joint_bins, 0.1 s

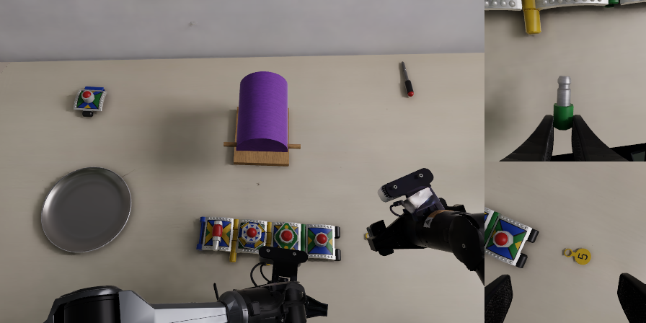R joints 1 61 -39 5 52 -15, 218 -252 173, 35 14 -93, 35 -93 -1, 85. L joints -79 110 -69 8 50 -75, 99 -47 60, 14 -2 -99, -15 -99 0, 14. Camera 10 -1 872, 43 3 -90, 1 -100 -3

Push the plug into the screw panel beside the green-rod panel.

128 132 127 127 127 142 133 128 128 128 128 128 128 0
